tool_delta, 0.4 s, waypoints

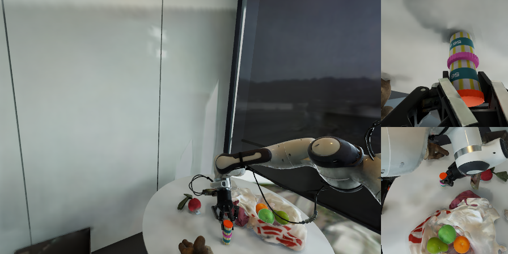R 214 562 646, 7 80 -59, 99 2 13, 42. Camera 639, 1 14 99, 100 -7 0

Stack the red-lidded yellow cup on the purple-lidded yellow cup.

R498501496500500500547
